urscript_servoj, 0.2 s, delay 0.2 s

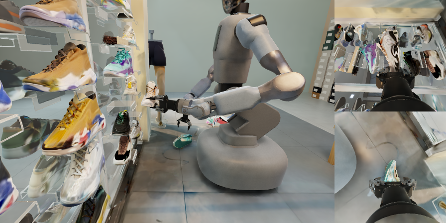R joints -66 48 -2 71 -8 -25 -27, 268 -375 168, 16 5 -99, 82 -56 11, 103. L joints 77 -49 -21 -98 57 -12 -19, 511 237 597, 90 -43 0, 0 0 -100, 34. Camera 391 1147 831, 1 -95 -30, -100 -2 0
servoj([-1.1545, 0.8338, -0.0390, 1.2431, -0.1336, -0.4397, -0.4780]) # right
rq_move(1) # right
servoj([1.3469, -0.8501, -0.3649, -1.7165, 0.9932, -0.2082, -0.3269]) # left
rq_move(171) # left

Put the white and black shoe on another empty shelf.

servoj([-1.0687, 0.9159, -0.0804, 1.0449, -0.1678, -0.3681, -0.4690]) # right
servoj([1.3478, -0.8495, -0.3670, -1.7165, 0.9932, -0.2089, -0.3258]) # left
rq_move(255) # left
